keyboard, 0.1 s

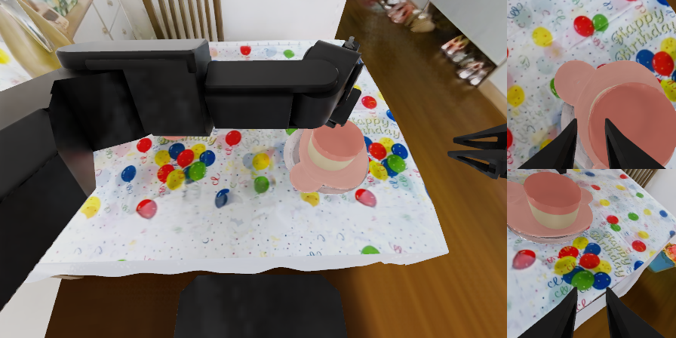R 391 350 252, -62 56 56, 51 -26 82, 29. L 141 351 333, 21 91 36, 85 0 -52, 28. Base. Camera 473, 0 86 50, 100 0 0

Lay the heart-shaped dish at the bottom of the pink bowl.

L> a9 s3 e3 z4 B 0 0 -0.1
